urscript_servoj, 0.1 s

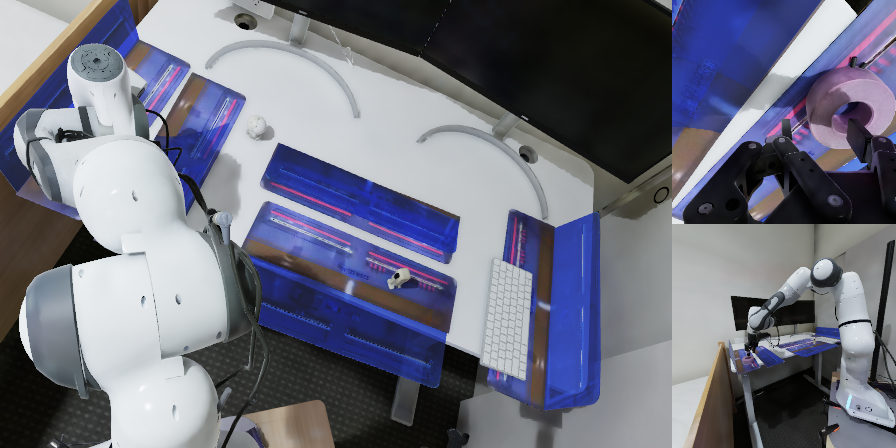R joints -2 13 12 -118 -2 146 -1, 638 121 61, 25 7 -97, -24 97 1, 53. Camera -10 -4 994, 42 -31 -85, -14 -95 28
servoj([-0.0299, 0.2182, 0.2165, -2.0585, -0.0368, 2.5543, -0.0121])
rq_move(102)

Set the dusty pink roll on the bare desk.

servoj([-0.0275, 0.2481, 0.2143, -2.0524, -0.0467, 2.5792, -0.0054])
